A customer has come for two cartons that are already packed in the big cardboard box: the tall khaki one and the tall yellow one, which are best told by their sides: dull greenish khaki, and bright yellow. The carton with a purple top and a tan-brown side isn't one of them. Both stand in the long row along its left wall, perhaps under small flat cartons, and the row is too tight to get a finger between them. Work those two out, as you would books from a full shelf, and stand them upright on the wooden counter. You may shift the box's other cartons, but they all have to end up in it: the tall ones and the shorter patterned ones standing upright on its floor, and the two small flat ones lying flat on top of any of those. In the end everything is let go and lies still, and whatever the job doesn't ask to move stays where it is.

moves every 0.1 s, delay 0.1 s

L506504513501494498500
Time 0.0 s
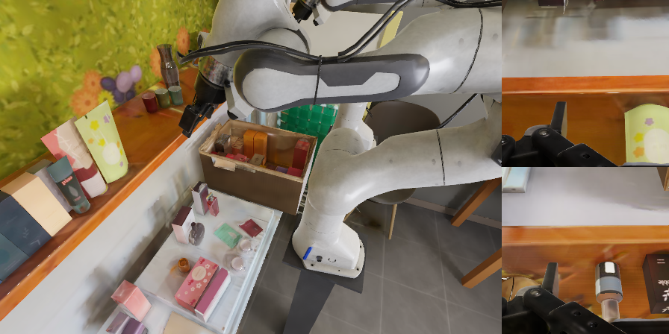C542 R535585550454586522460502408088e667545475 L466588386457588520458500409088e608545337

L513508526501488496500
L516509533501485495500
L519511538501483494500
L520512539502481493500
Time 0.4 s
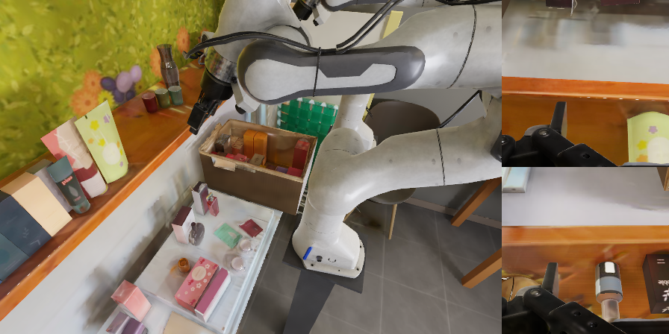C542 R535585550454586522460502408088e667545475 L469590393458589517466502406088e608544339

L519511535502481493500
L521512536502480492500
L521511537502480492500
L519508534501481492500
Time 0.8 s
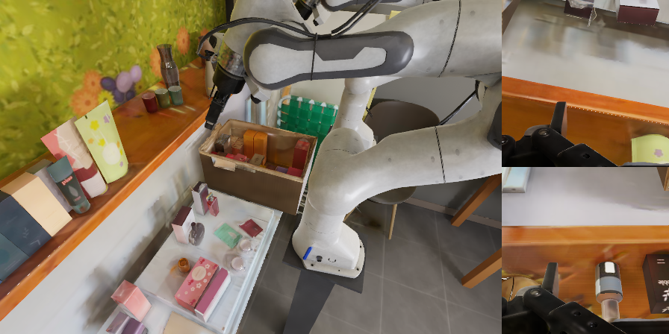C542 R535585550454586522460502408088e667545475 L475594404460591512484505401088e608543343

L519507536501481492500
L519506538501479492500
L518506536501481492500
L519506539501480492500
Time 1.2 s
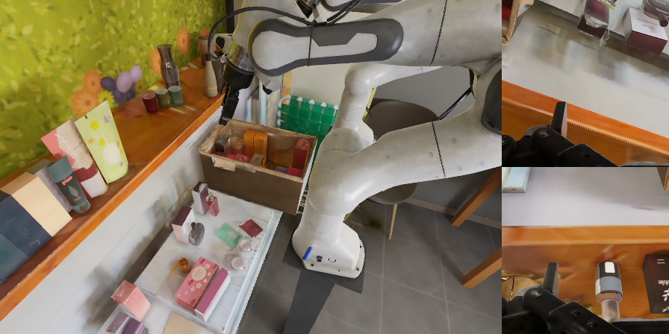C542 R535585550454586522460502408088e667545475 L481597415464593506502507400088e607540348

L519507540502480492500
L518506538502481492500
L519507540502480492500
L520507541501479491500
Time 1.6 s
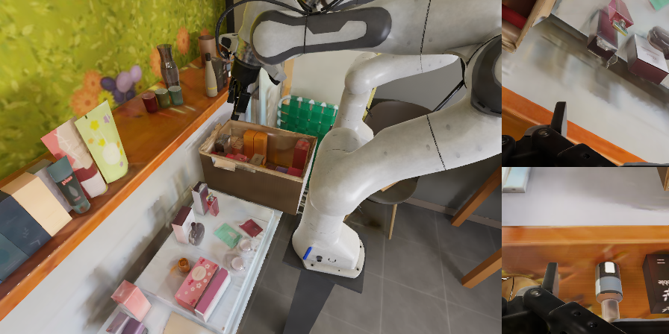C542 R535585550454586522460502408088e667545475 L486601426469595502520509402088e604537354

L518506539501481492500
L519506541501481492500
L520507543502480491500
L519506540502481492500
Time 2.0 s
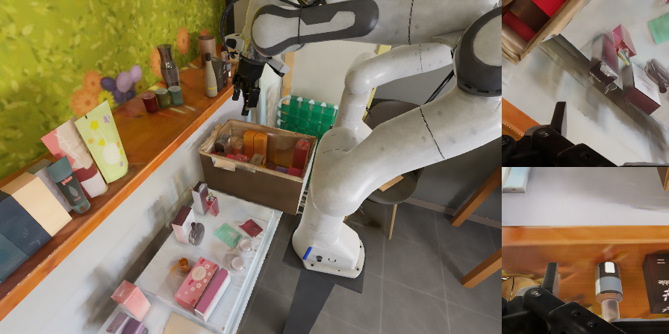C542 R535585550454586522460502408088e667545475 L492604437475597498538509408088e600533360

L519506541501480492500
L520507543501480491500
L519506540501481492500
L520506542501481492500
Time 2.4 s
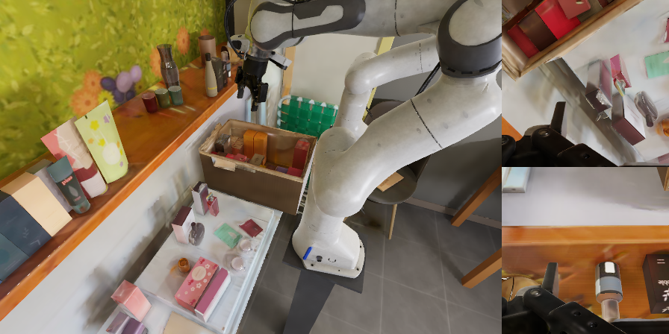C542 R535585550454586522460502408088e667545475 L497607448481598496555507417088e596530367

L519506542502481492500
L519505540502482492500
L514502530501486493500
L512501525500488494500
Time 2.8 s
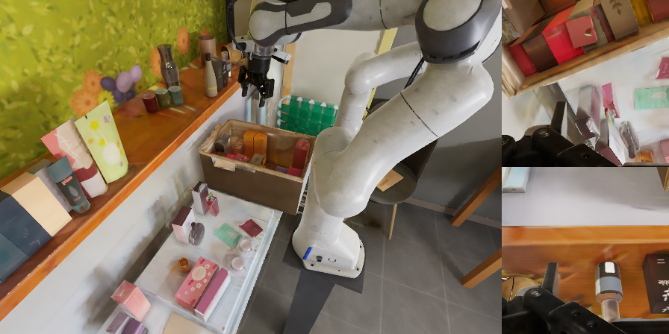C542 R535585550454586522460502408088e667545475 L503611459487599495568505427088e591528373

L511500522500489495500
L511500522500490495500
L510499520500491496500
L509499517500492496500
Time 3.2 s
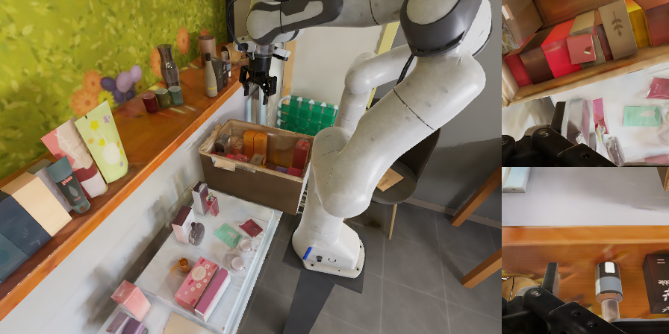C542 R535585550454586522460502408088e667545475 L505612464491600495575503434088e586527376

L508498514500493496500
L507498513500493496500
L507498512500494497500
L507498512500494497500
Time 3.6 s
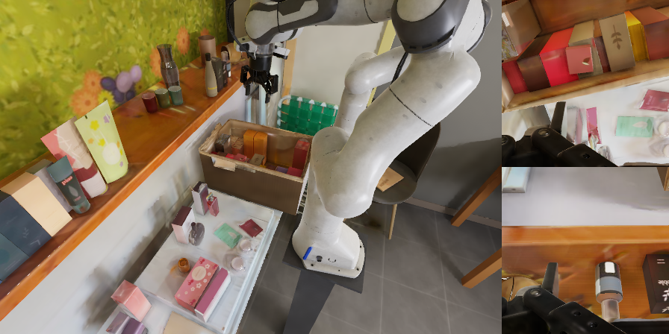C542 R535585550454586522460502408088e667545475 L507613468494600495579502438088e584526378

L507497510500495498500
L505497508500496498500
L504496506500497498500
L503496504
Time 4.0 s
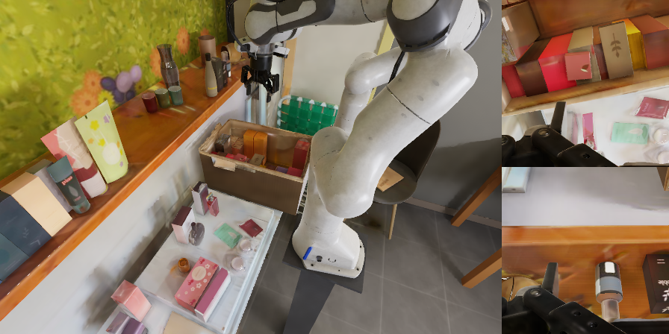C542 R535585550454586522460502408088e667545475 L508614470495600496581501441088e583525379

L503496504
L503496503
L503495503
L503495503
L503495503
L503496503
L503496503
L502496503
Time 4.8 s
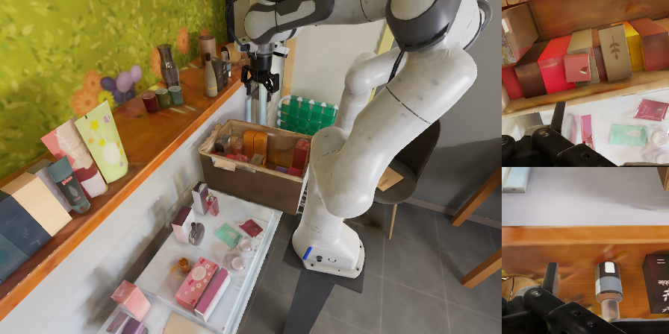C542 R535585550454586522460502408088e667545475 L508613470496600496581501441088e582525379

L502497502
L502497502
L502497502
L502498502
L502498502
L502498502
L502498502
L502497501
L501498501
L500498501
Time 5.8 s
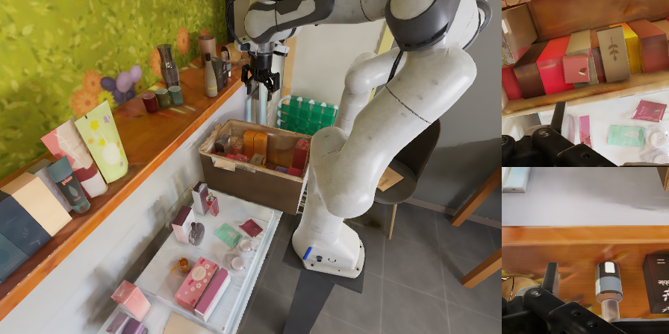C542 R535585550454586522460502408088e667545475 L509613471497600496582500442088e582525379

hold
hold
hold
hold
L496513498500499500484
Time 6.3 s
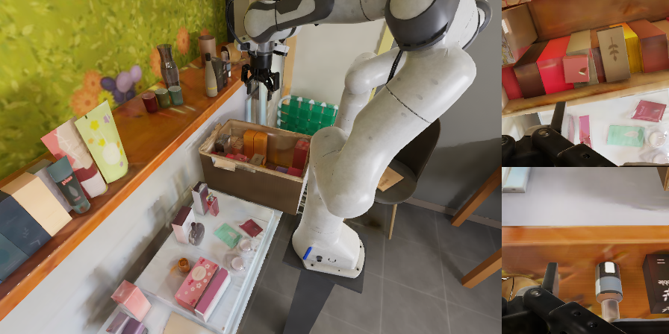C542 R535585550454586522460502408088e667545475 L508613471497600495582500442088e582525380

L491528497500499500484
L487539495501499500488
L483548495502498500500
L482551495503498500500
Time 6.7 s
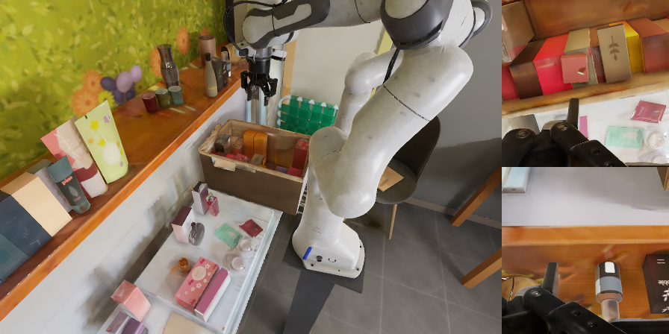C542 R535585550454586522460502408088e667545475 L507619470498600494582499443072e580525382

L483551495503498500500
L483551496503499500500
L483551496
L483550496502499501500
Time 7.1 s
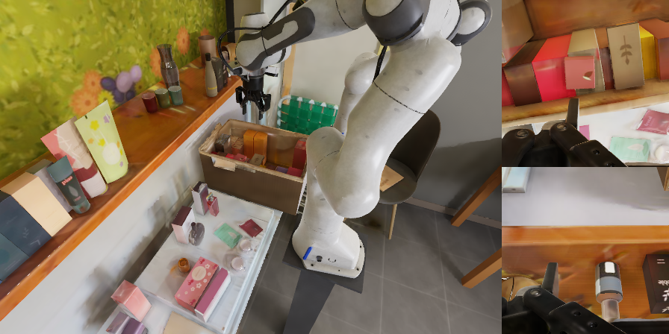C542 R535585550454586522460502408088e667545475 L502633468499600496584499446072e574524385

L483550495
L484550495502499501500
L485548496
L486548496503500500500
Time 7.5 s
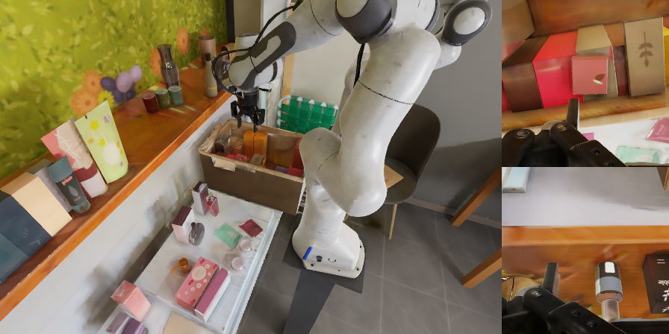C542 R535585550454586522460502408088e667545475 L497647466499600496585499448072e563523389

L485548496503500500500
L485547495503500501500
L485546494
L484544492500502503500
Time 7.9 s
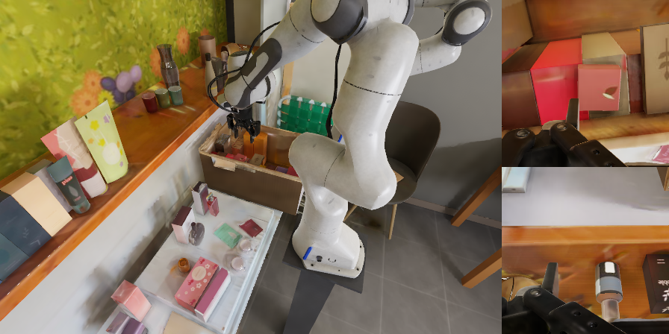C542 R535585550454586522460502408088e667545475 L494659466503600500587497451072e555524394

L484540492499502505500
L484534494499503505500
L486524496499503505500
L487519498499504505500
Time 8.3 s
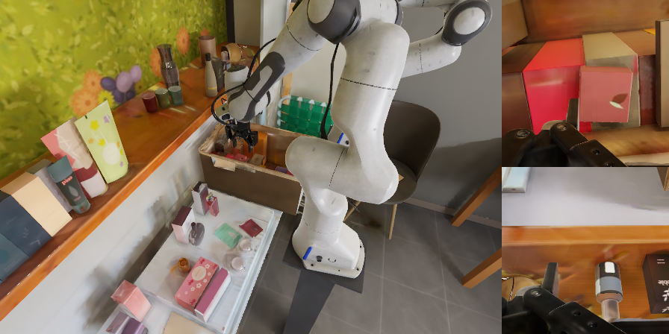C542 R535585550454586522460502408088e667545475 L492669464504600500588497452072e555529403

L488516500500504505500
L489515501500504505500
L489515500500503505500
L489514499500503505500
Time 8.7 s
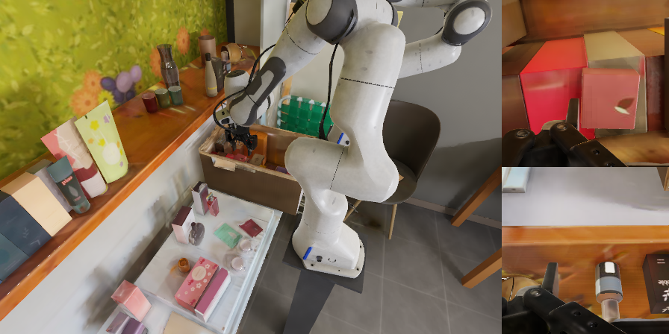C542 R535585550454586522460502408088e667545475 L492673464504600500588497452072e556531406

L489514499500503505500
L489514499500504505500
L489511499500504505500
L490508499500504505500
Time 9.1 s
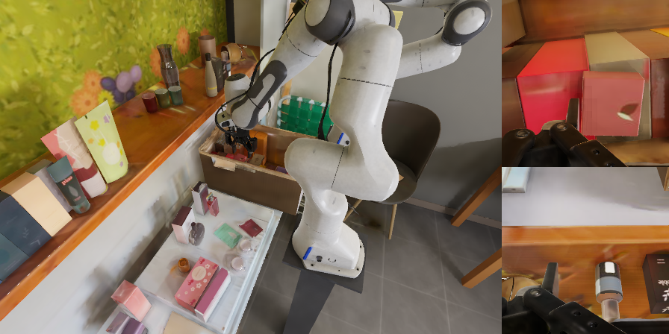C542 R535585550454586522460502408088e667545475 L491676464504600500588497452072e556532409

L490505500500503505500
L490504500500503504500
L490503500500503504500
L490503500500503504500
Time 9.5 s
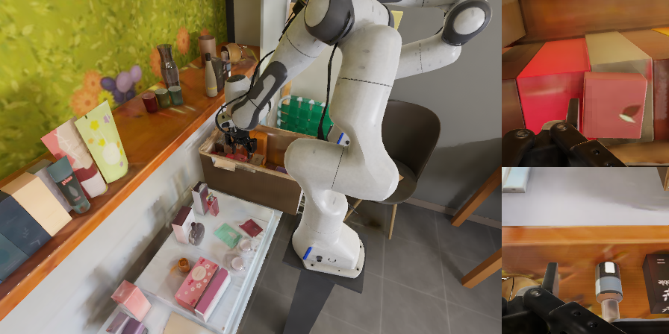C542 R535585550454586522460502408088e667545475 L491677464504600500588497452072e556533410

L491504499500504504500
L492504499499504504500
L492504499499503504500
L492504499499503504500
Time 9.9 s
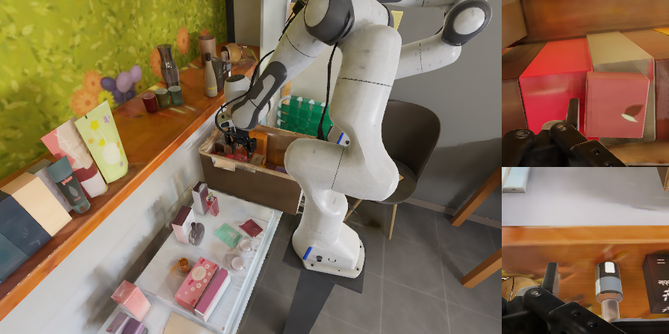C542 R535585550454586522460502408088e667545475 L491677464504600501588497452072e556533410

L492504499499503504500
L493504499499503504500
L493504499500503504500
L493504498500503504500
L493504498500503504500
L493504498499503504500
L492504498499503504500
L491503498499504504488
L490503498499504504487
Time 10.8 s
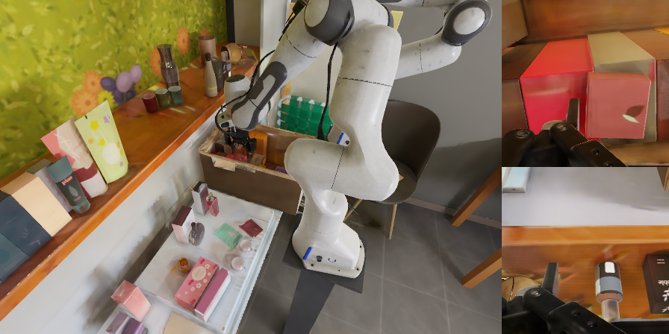C542 R535585550454586522460502408088e667545475 L491677464503600501588497452070e556533410

L488512497499504504491
L485521497499504504500
L486526497499504504500
L486528497499504505500
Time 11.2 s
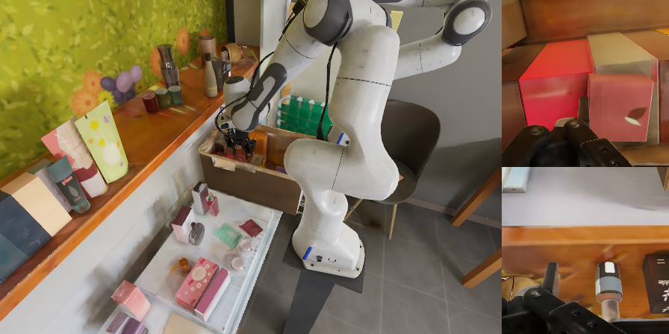C542 R535585550454586522460502408088e667545475 L490679464504600501588497452059e555534411

L487519498499504505500
L488510499499503505500
L488504500500503505460
L489503499500503505460
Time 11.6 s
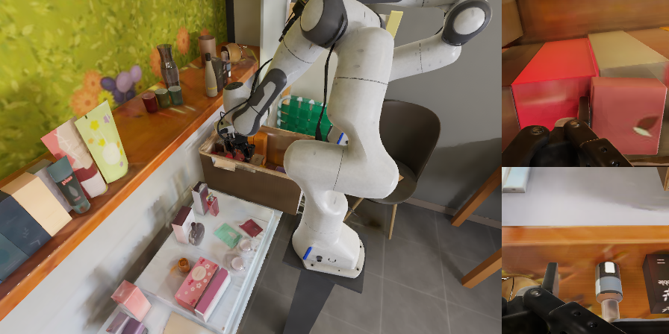C542 R535585550454586522460502408088e667545475 L490684464504600500587496452058e555537415

L490503498500503505460
L493504496499503504460
L493505496499504504460
L493505496499504504460
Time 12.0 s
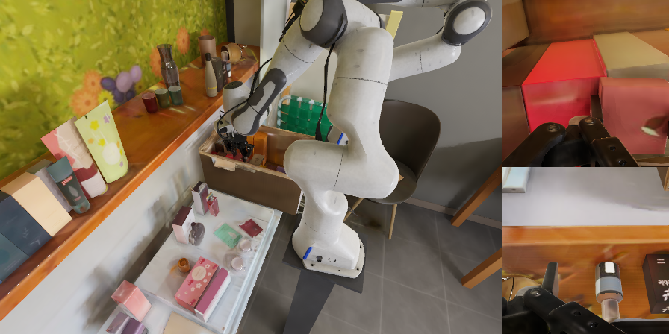C542 R535585550454586522460502408088e667545475 L489683465504600501588497452044e555537415

L493505496499503504460
L493505496499503504490
L493505496499503504490
L493505496499503504490
L493505496499503504490
L496496496499503504490
L498488497499503504490
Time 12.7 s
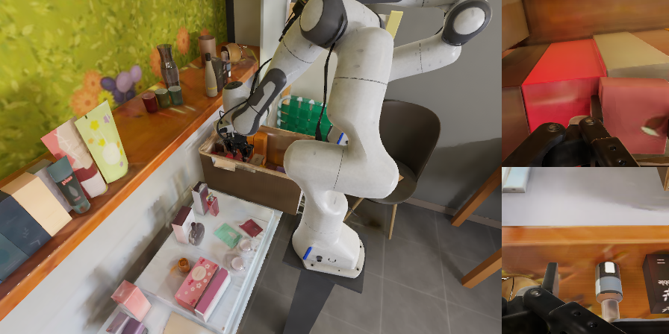C542 R535585550454586522460502408088e667545475 L489683464504600501587497451044e555537415

L485483501499501504490
L476482504499499503490
L474485504499498502490
L473491504498497501490
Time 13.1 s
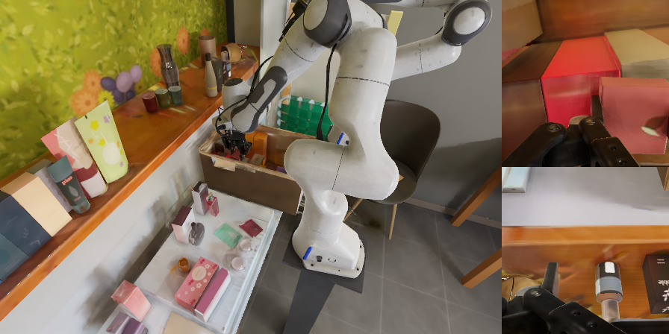C542 R535585550454586522460502408088e667545475 L485680466501600502587500451044e556537415

L475498504498496501490
L476502504497496500490
L479503504497496500490
L485506504498497500490
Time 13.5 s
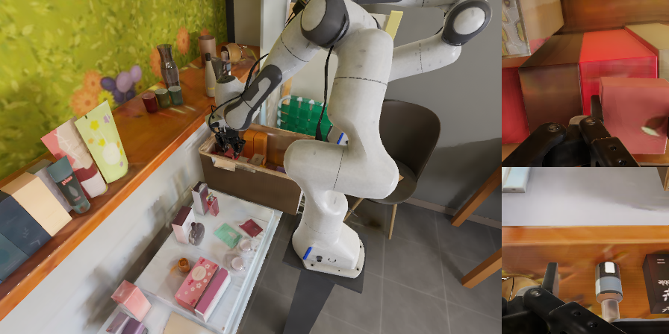C542 R535585550454586522460502408088e667545475 L478679467500600502589501454044e555539417

L492508503
L497510503
L499510502
L498509502
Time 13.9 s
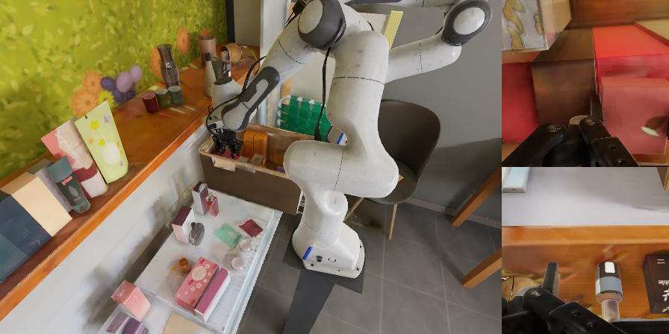C542 R535585550454586522460502408088e667545475 L476681467500600500589500455044e554542420

L496508502
L495504502
L495502503
L496501502
